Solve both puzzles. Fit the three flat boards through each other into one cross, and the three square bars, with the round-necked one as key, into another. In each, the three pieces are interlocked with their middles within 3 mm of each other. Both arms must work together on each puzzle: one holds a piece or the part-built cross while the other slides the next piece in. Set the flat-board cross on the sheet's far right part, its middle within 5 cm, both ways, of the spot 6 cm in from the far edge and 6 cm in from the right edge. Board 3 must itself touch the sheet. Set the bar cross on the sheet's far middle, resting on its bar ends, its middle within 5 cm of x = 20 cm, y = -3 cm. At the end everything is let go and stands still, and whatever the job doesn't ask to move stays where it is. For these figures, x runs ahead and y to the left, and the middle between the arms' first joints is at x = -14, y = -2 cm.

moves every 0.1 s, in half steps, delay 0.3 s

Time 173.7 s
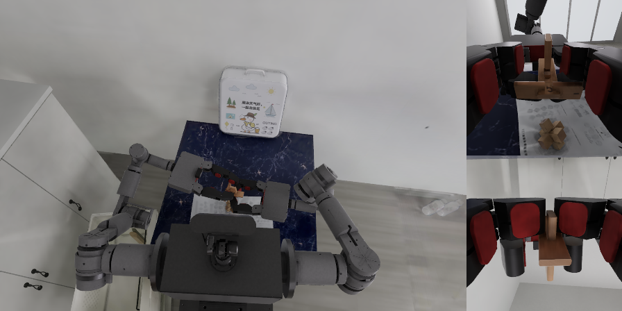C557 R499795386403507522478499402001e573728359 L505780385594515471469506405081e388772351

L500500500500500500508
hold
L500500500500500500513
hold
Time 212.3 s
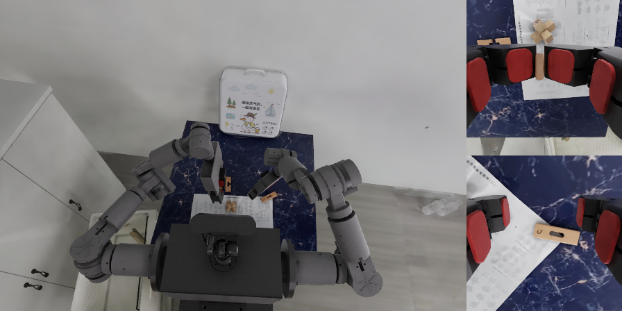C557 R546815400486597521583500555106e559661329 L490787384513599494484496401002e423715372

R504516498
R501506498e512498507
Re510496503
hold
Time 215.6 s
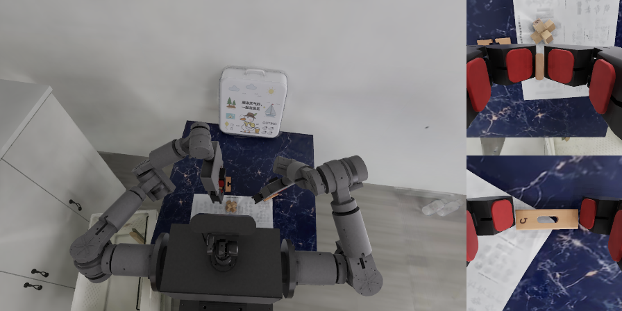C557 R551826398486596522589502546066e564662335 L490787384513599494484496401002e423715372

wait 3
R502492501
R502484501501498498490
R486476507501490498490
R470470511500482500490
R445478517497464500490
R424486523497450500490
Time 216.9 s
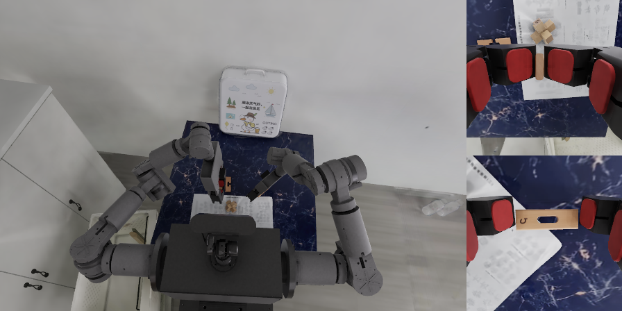C557 R533819405478596515563503578066e563667339 L490787384513599494484496401002e423715372

R409498526503440505490
R419504526503442505490
R439518517503458505490e482588532
R460532508502472504490e479580519
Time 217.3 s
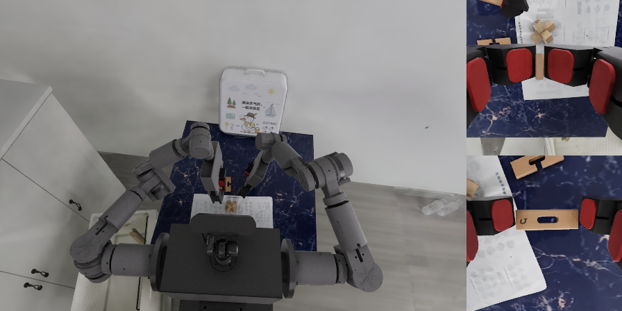C557 R514817413470595505523502597066e561681347 L490787384513599494484496401002e423715372

R476536501500486503490
R492536501
R500524500
R500514500
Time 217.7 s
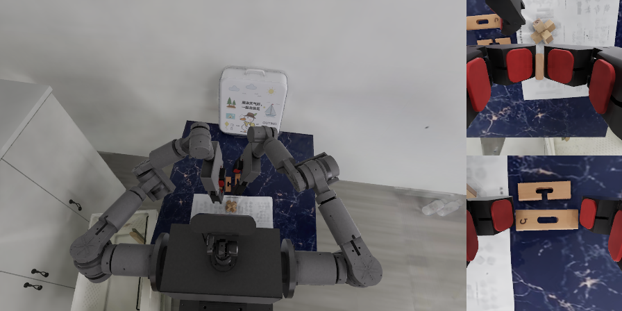C557 R506822415467594501505500600066e559692352 L490787384513599494484496401002e423715372

R500506500
hold
hold
hold
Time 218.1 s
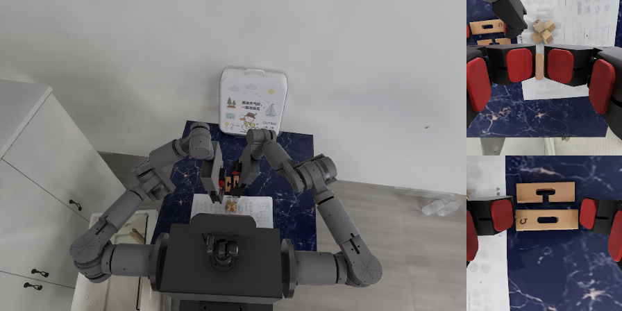C557 R506826414467594501505501600066e559695353 L490787384513599494484496401002e423715372

R500500500500500500540
R500500500500500500540
R500500500500500500540
R500500500500500500508
R500500500500500500514
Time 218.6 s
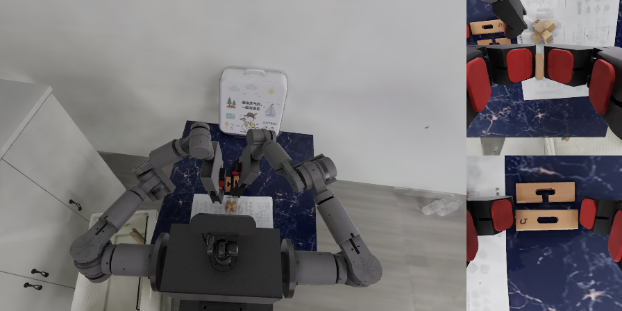C557 R506826414467594501505501600100e559696353 L490787384513599494484496401002e423715372

hold
hold
hold
hold
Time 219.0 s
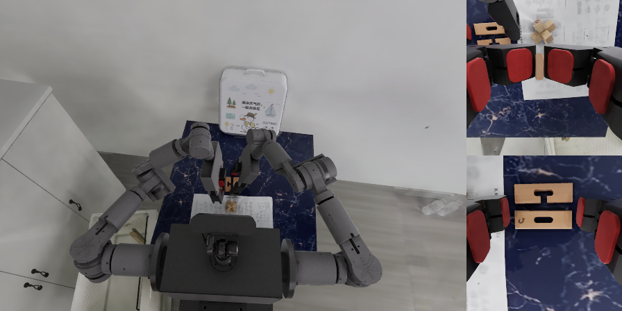C557 R506826415467594501505500600106e559695353 L490787384513599494484496401002e423715372

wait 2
R501494498
R500490497
R504470498
R508452499
R511446496509484508500e508448484
R514450493517466514500e526432485
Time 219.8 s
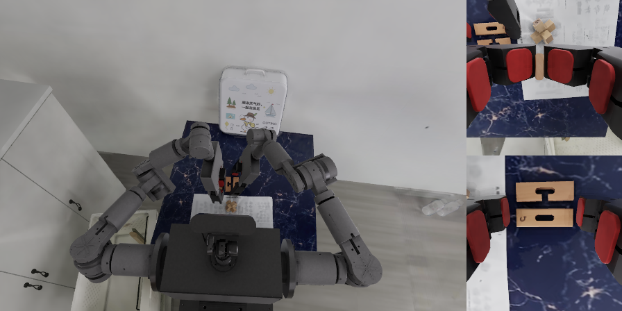C557 R507823414467594501505501600106e560692352 L490787384513599494484496401002e423715372

R519456490526452522500
R523460485532444527500
R520464482537444528500
R518466481541444526500
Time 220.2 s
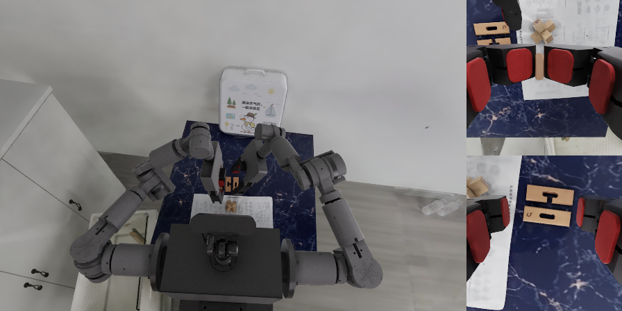C557 R509813412457590503483488598106e566682350 L490787384513599494484496401002e423715372

R515470479545446524500
R513474475548448524500
R510474475552452522500
R509474476556454520500
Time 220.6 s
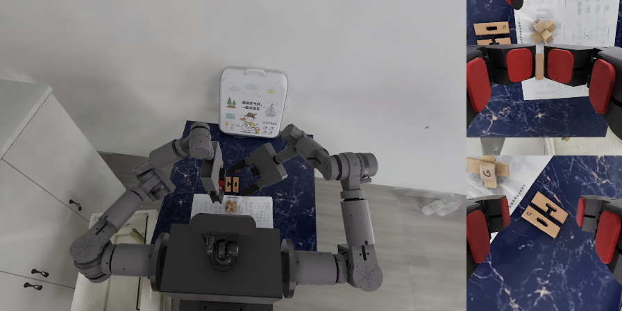C557 R513807407439579506450456574106e586672351 L490787384513599494484496401002e423715372

R506476474560456518500e605516501 L500502500498500499499
R504480473563458518500e601530500 L499502502495500496499
R502482473564460517500 L503498500489504488499
R501482470565462515500 L508494499484506484499
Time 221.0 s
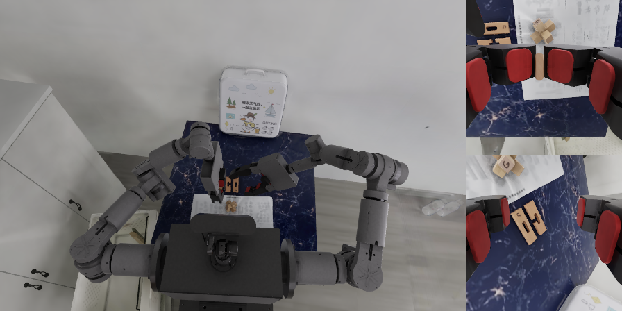C557 R514801401425565512439425528106e609673352 L491787383513599494484496401002e422716372

R497484469567466514500 L508494499481506482499
R497486469569468513500 L508494499481506479499
R495488468569470513500 L506496499486506483499
R492488465571472512500e548578498 L506496499489504488499
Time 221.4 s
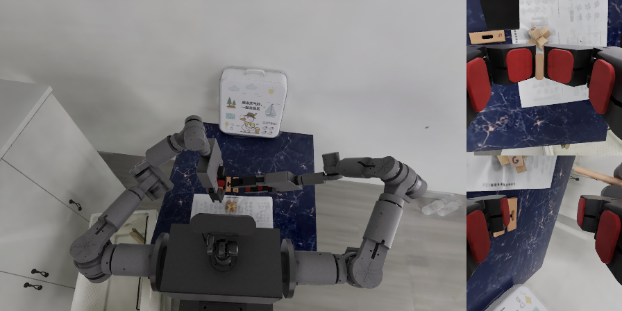C557 R514797394413547518450421464106e631685352 L493786383524595481478487403002e418718373

R488490464574474511500e536578501 L503498500495502493499
R488494464575478510500
R487498466572482510500
R483500468568482509500
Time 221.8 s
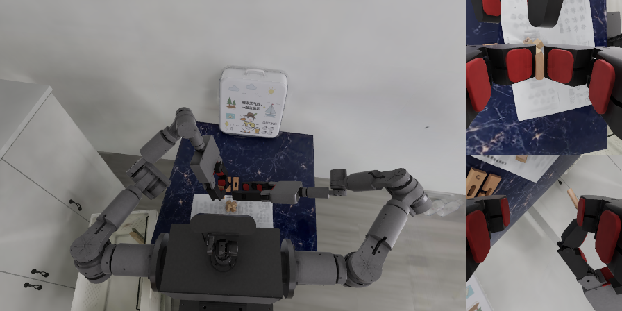C557 R512794387407531520466445424106e642699351 L493786383530592475474482405002e415719374

R466502482545488506500
R453506495522494502500
R445506504507498501500
R444506508
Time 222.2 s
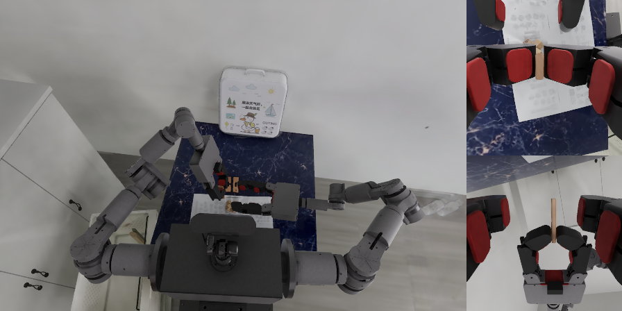C557 R507795382403516519478485403106e644715352 L493786383530592475474483405002e414719374

R455506507
R468506505
R483504502
R494500501
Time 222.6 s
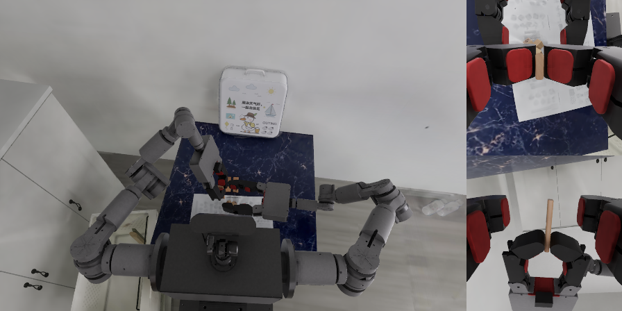C557 R497795383403515519479487403106e641720354 L493786383530592475474483405002e414719374

hold
hold
hold
L506496502504500501499
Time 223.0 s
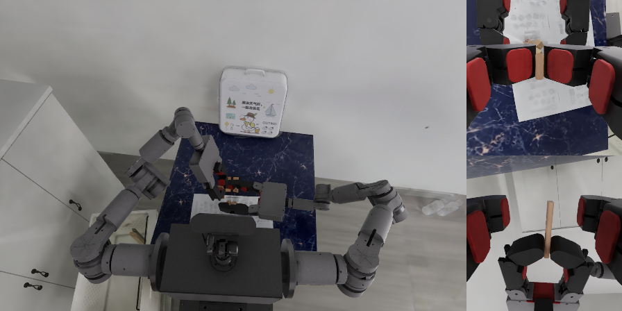C557 R495796383403515519479487403106e640722354 L493786383530592475474483405002e414719374

L510494503509502502499
L510494503510502503499
L509494502509502505499
L504496501506502502499
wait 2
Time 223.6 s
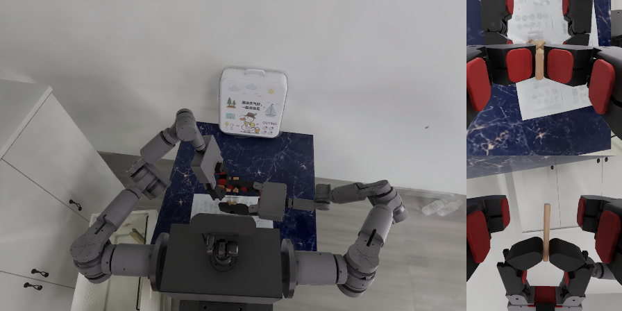C557 R495796383403515519479487403106e640722354 L495784384528594480474488404002e416718374

hold
hold
R500500500500500500460 L496502502
R501500498500500500460 L489506504499498502499
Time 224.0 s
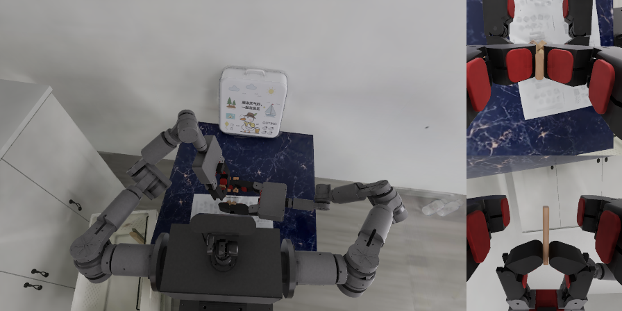C557 R495796383403515519479487403076e640722354 L495784384528594481473489404002e416718374

R500500500500500500460 L493504502
R500500500500500500460
R500500500500500500495e511510493 L511498496
R502500501500500500476 L522494495
L525494495
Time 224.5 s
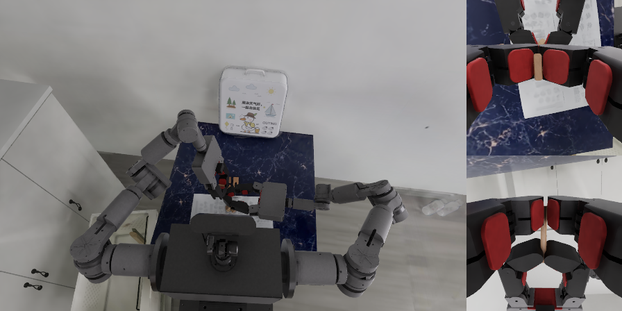C557 R495796383403515519479488403026e641722354 L494785384528594481474488404001e417718374

L524496496
Re520518485 L513498497
Re522522482 L504498498
hold
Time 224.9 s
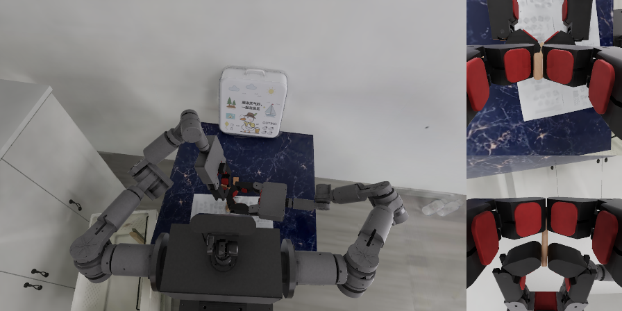C557 R495796383403515519479487403001e642723353 L498784383528594481475488404001e418717373

hold
hold
hold
hold
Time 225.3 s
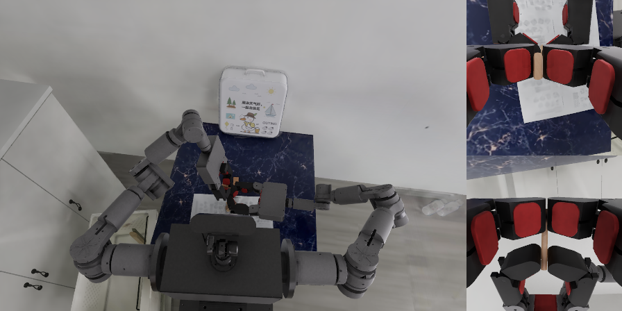C557 R495796383403516519479488403001e644725352 L499784383528594481475488404001e419716373

hold
hold
hold
L487502503
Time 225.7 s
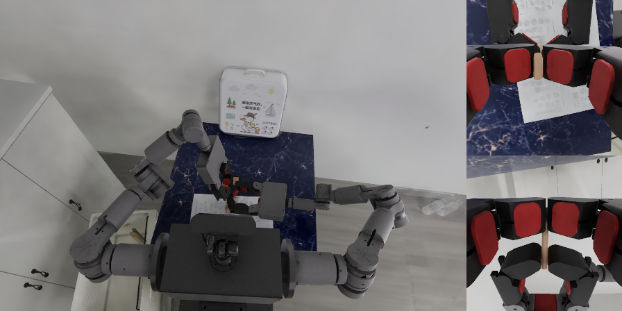C557 R495796384403515519479488403001e644725352 L499784383528594481475488404001e419716373

L473506504
L481504505
L492502504
hold
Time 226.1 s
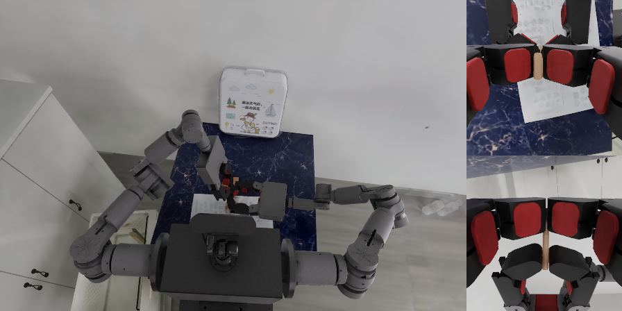C557 R495796384403515519479488403001e644725352 L496784383528594481474488404001e419717373

hold
R498500499500500500540
R500500500500500500540
R500500500500500500540
R500500500500500500540
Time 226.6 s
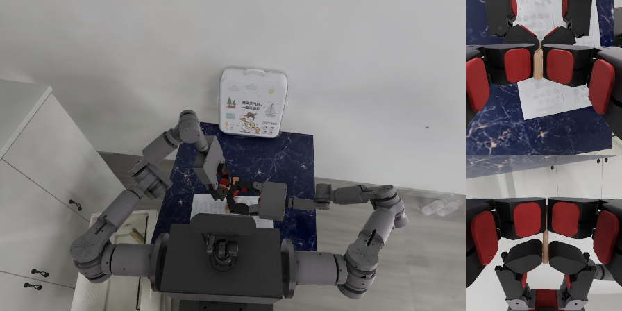C557 R495796383403515519479488403002e644725352 L496785383527594481474488404001e417717373

R500500500500500500540
R500500500500500500535
R500500500500500500522
R500500500500500500508
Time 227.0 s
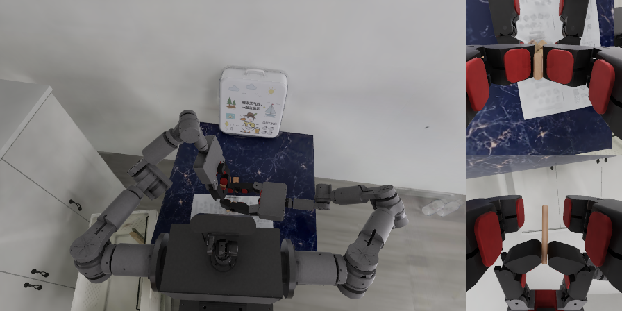C557 R495796383403516519479488403085e644725352 L496785384527594481474488404001e417717373

hold
hold
hold
hold
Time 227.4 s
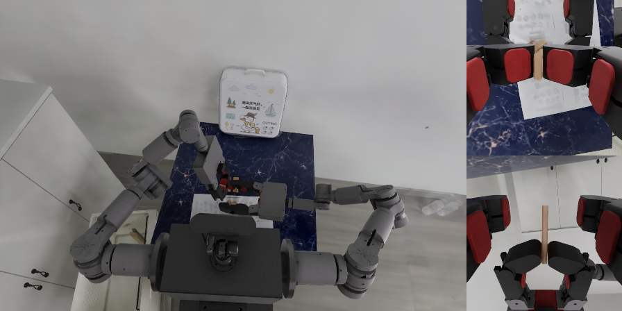C557 R495796383403516519479488403106e644725352 L496785384527594481474488404001e416719374

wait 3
L504500498499500492499
L507498498497498482499
L507498498495498478499
L506498499495498475499
L506498499496498476499
L504500498496498476499
L504500498497500487499
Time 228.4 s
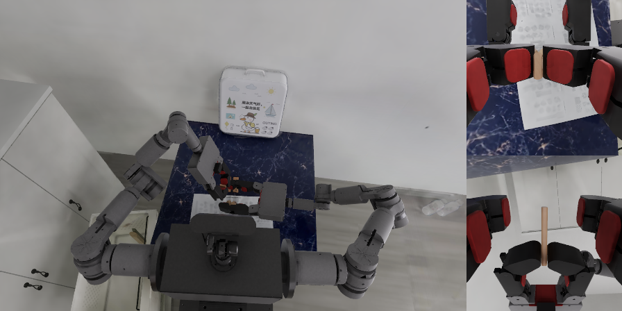C557 R495796383403516519479488403106e644725352 L497784383542588479473490404002e409727374

hold
hold
hold
hold
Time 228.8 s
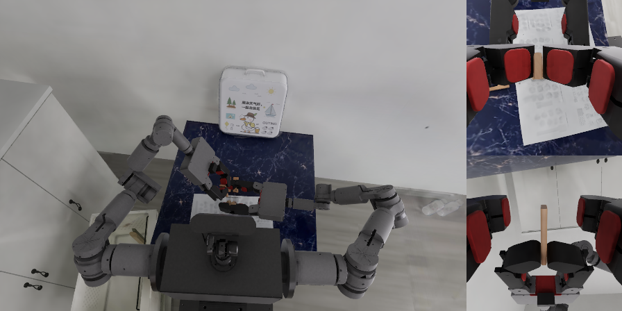C557 R495796383403516519479488403106e644725352 L497784384550584478473491404001e402735373

R500500500500500500460
R500500500500500500460
R500500500500500500460
R500500500500500500460
R500500500500500500493
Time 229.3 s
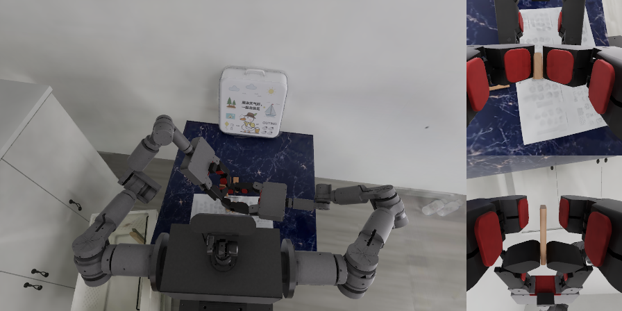C557 R495796383403516519479488403070e644725352 L497784384550584478473491404001e402735373

R500500500500500500474
hold
hold
hold
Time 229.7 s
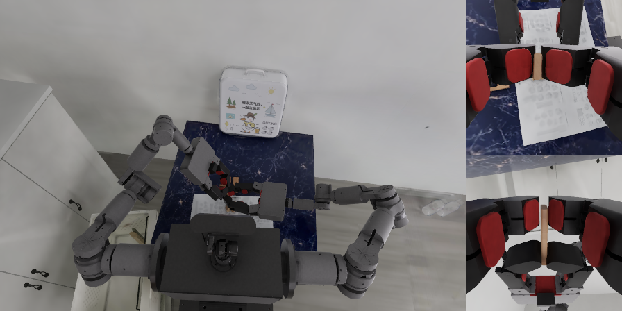C557 R495796383403515519479487403002e644725352 L498783383551583478473491404001e402735373

hold
hold
hold
L510500498
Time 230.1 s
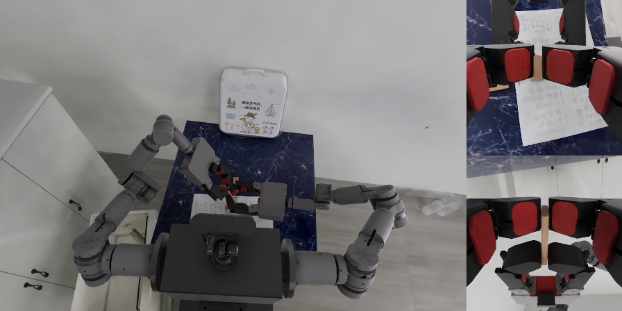C557 R495796384403515519479488403002e645726351 L498783383551583478473490404001e403735373

Re510512490 L522498495
Re512514489 L526496493
L527494496
L517496498
L508496499
L504498498
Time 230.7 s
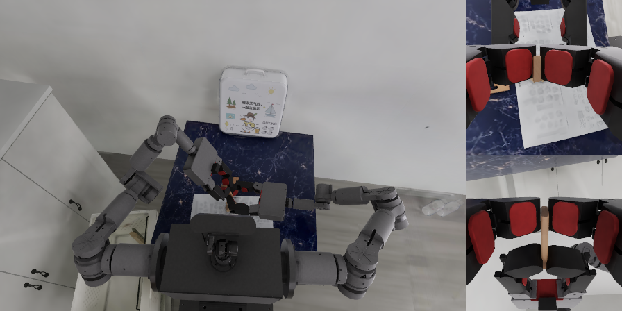C557 R496797384403516519478486403001e646727350 L501784383549584478473491404001e405734373

L504498498
L504498498e493494502
Le493492502
hold
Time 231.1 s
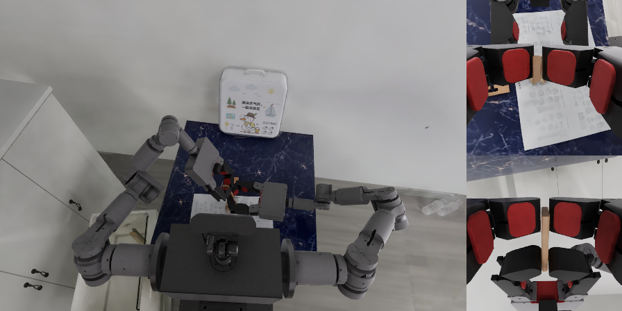C557 R496797384403516519478487403001e646727350 L502784383549584478473491404001e405733373

hold
hold
hold
hold
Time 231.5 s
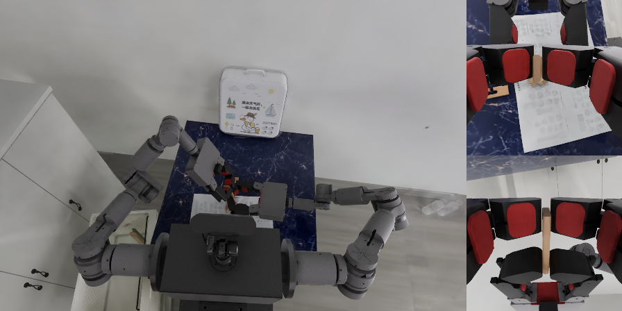C557 R496796384403516519479487403001e646727350 L503783382550584478473491404001e405733374

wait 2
L493492505500500500540
L488486511502500501540
L488484511502500501540
L487484510500500500540
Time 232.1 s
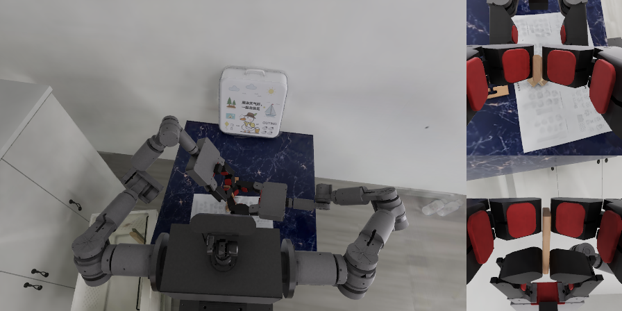C557 R496796384403516519479488403001e646727350 L503782383550584478473491404025e405732374

L489488507500500500540
L493492505500500500535
L496496502500502500539
L497500503500502500513
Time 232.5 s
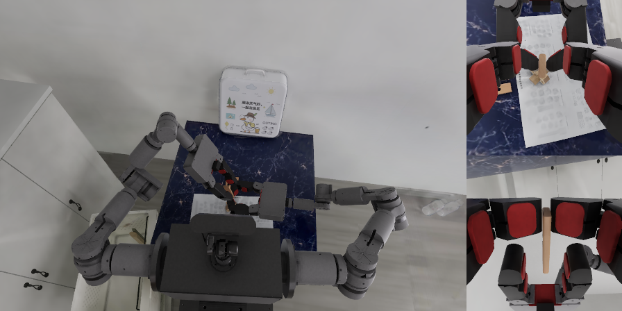C557 R496796384403516519479487403001e646727350 L501779384550584478473491404087e404729374

L491486505
L481470508
L473456511
L469450513
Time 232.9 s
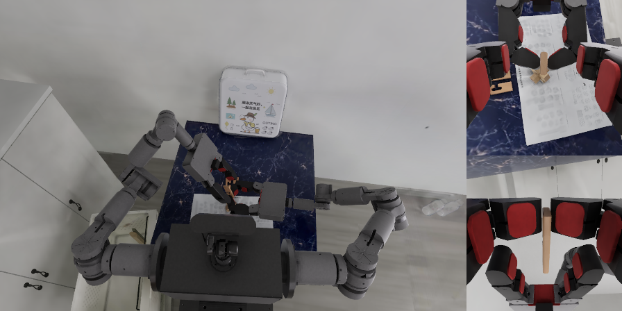C557 R496796384403516519479487403001e646727350 L500778385550584478473491404106e404727375

L481470508
L493492502
hold
hold
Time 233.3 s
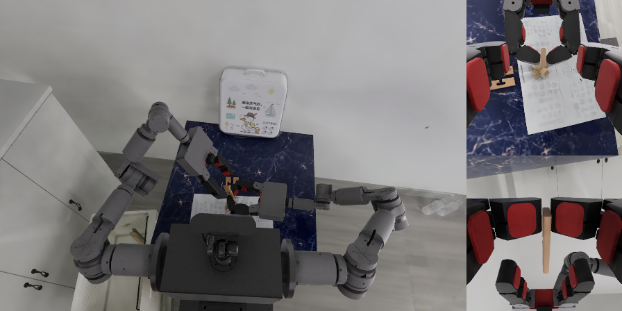C557 R496796384403516519479487403001e646727350 L495769387550583478473491404106e403722375

R509506495499498502500 L498514506502500504500
R518512491495498503500 L495526512504498508500
R523510478492494506500 L491550526507496516500
R529506465491492508500 L488570539509494523500
R525498461491490508500 L499582546509492523500
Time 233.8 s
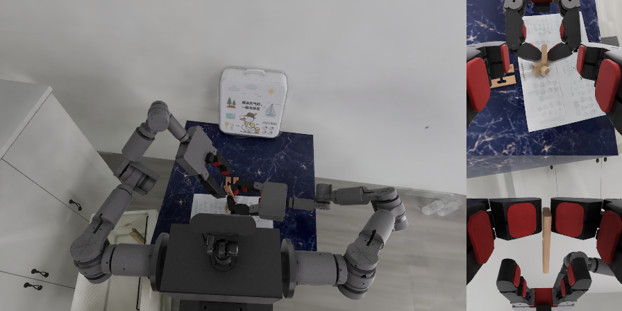C557 R497797383403515518480486403001e646727350 L494772388548585479474491404106e404721375

R517492457489490507500 L509586549509492520500
R506488464492490504500 L526584550509492515500
R500488472495492503500 L536580551508492512500
R500492487 L546576551508492509500
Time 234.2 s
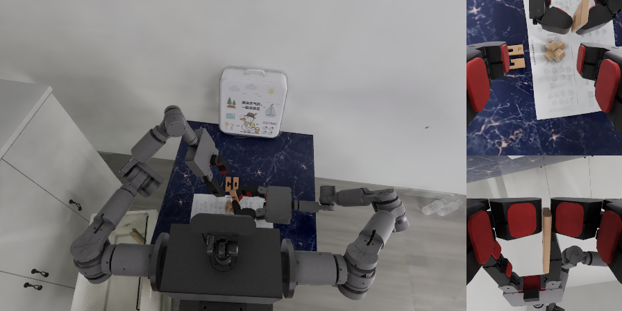C557 R502797375401510511487478403001e646728350 L493788398535593487481493402106e410720375

R500498497 L552570550509490508500
L556564546509490505500
L555560543507492501500
Re492492506 L541556532506496499500
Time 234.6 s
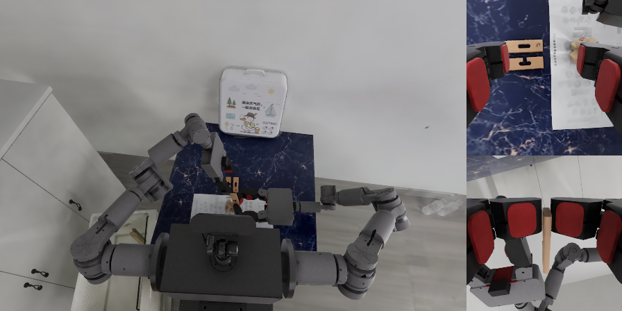C557 R502795372401509507491476403001e646728350 L502804408528596494488498401106e420720372

Re492492506 L527552520503496500500
L514538509
L503526503
L500514500
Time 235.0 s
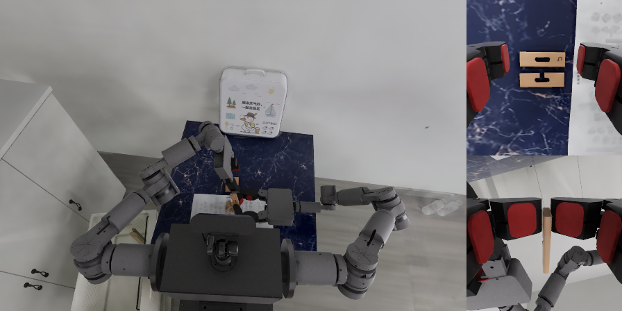C557 R502796371401509507491475404001e645727350 L510817415528596499493501400106e428718370

L500504500
hold
hold
hold
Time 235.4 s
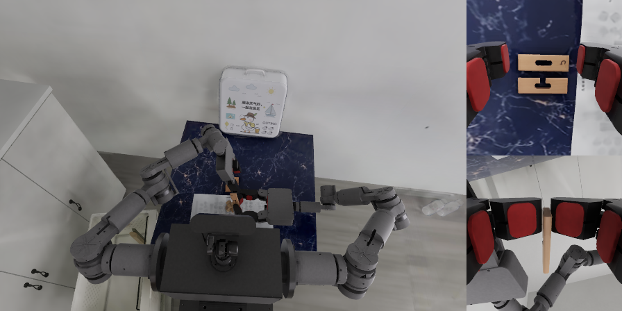C557 R502796371401509507491475404001e645727351 L511820416528596499493501400106e429717370

hold
L500512500501502498500
L498524499501502496500
L494530501
L491532505
L504514508e520522488
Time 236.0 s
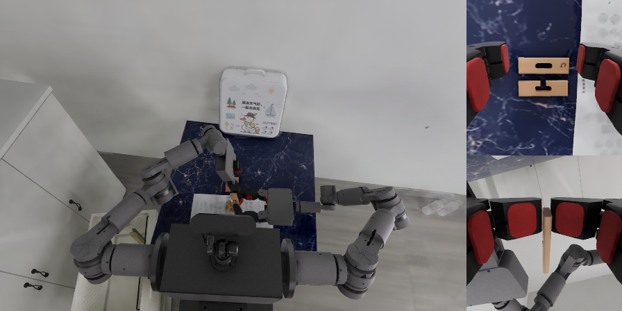C557 R502796371401509507491475404001e645727351 L512822415530595499491502400106e428719370

L511500512498502499500e525502489
L508500509
L504498511e506478499
L499500507e500494500
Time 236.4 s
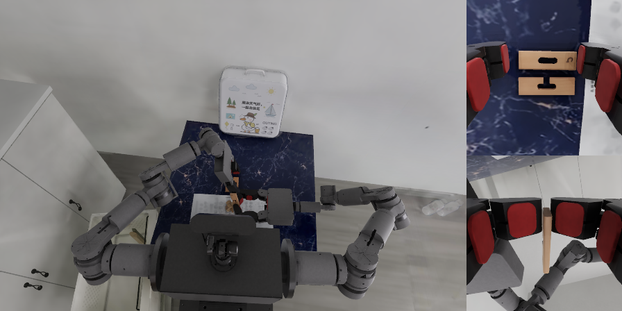C557 R502796371401509507491475404001e645727351 L511826417530595499492502400106e427722370

hold
hold
Le497510500
Le497514500
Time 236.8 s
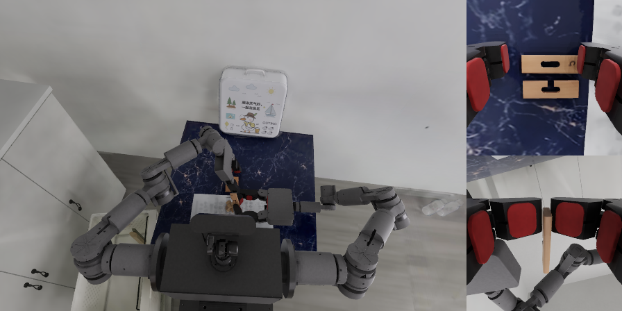C557 R502796371401509507491475404001e645727351 L511826418531595499492502400106e429718370

Le497514500
L495506493500498500500
L490510487500498503500
L491510492
L494504501e497514500
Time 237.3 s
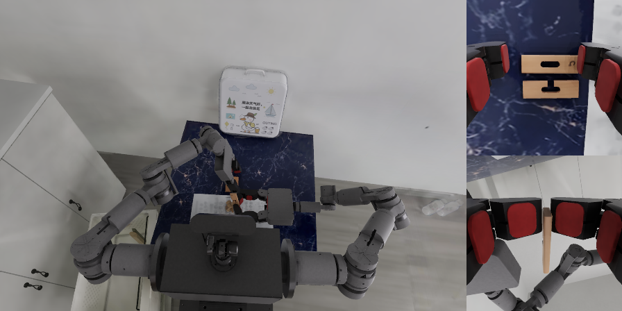C557 R502796371401509507491475404001e645727351 L513825417531595500491502400106e429718370

Le497512500
hold
hold
hold
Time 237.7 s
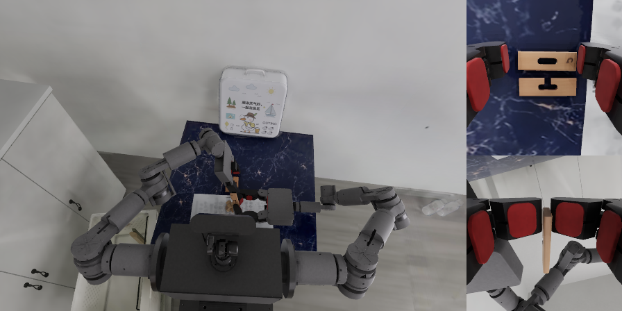C557 R502796371401509507491475404001e645727351 L510827418529596500492502400106e427721371

hold
hold
L508496496500502497500
L518492494500504497500
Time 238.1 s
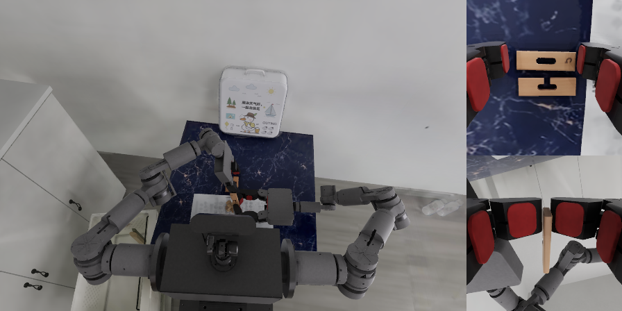C557 R502796371401509507491475404001e645727351 L510827417529596500492502400106e427721370

L511496496
L504498498e508506496
hold
hold
hold
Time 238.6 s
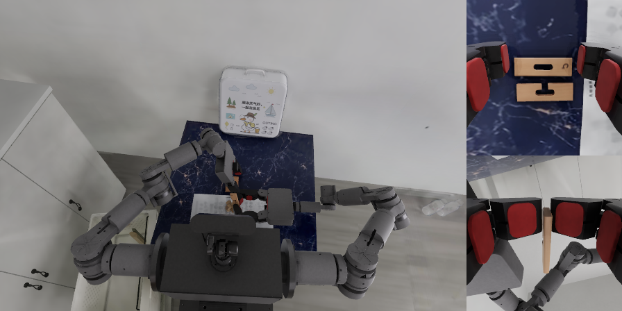C557 R502796371401509507491475404001e645727351 L512826416531595499491502400106e428721370

hold
L493502505
L486502507
L491502505
L495502503e494516501
Le496516499
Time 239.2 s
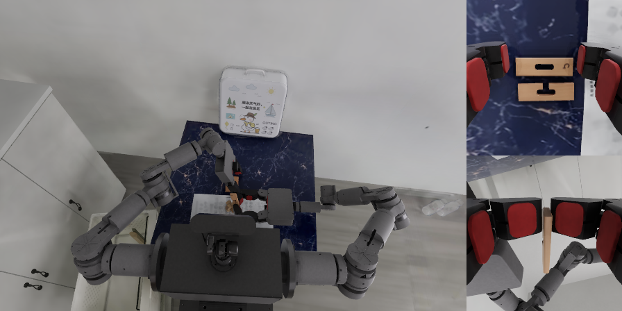C557 R502796371401509507491475404001e645727351 L512826416531595499490502401106e428722370

hold
hold
hold
hold
